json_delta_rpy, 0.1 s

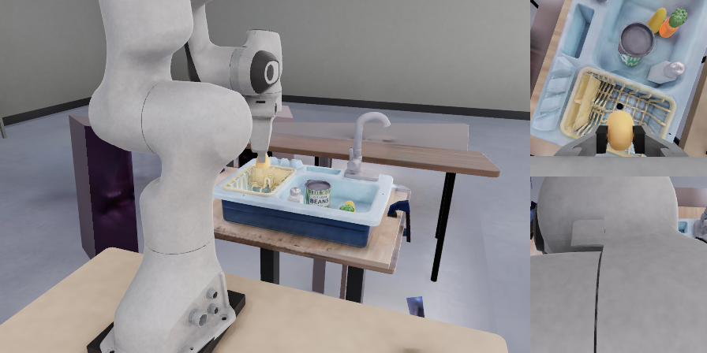R 386 19 149, -2 0 -100, -94 -33 1, 26. Camera -474 -352 467, 85 36 -37, 39 -92 -1

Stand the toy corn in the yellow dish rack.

{"arm": {"position": {"x": -1.0, "y": 5.0, "z": -12.0}, "rotation": {"roll": 0.0, "pitch": -0.1, "yaw": -1.7}, "grip": 0.28}}
